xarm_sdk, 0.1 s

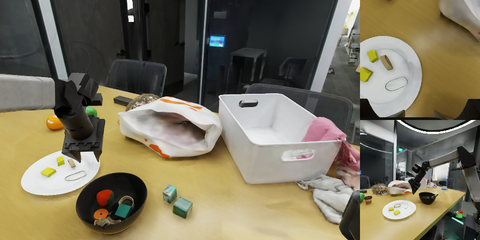R 444 116 103, 44 28 -85, 49 -87 -3, 47. Camera 90 -300 483, 83 32 -46, 37 -93 1
arm.set_servo_cartesian([444.2, 115.5, 102.9, -177.9, -31.5, 28.4])
arm.set_gripper_position(540)

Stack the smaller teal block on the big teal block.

arm.set_servo_cartesian([426.0, 30.5, 118.7, -178.9, -30.7, 7.9])
arm.set_gripper_position(546)
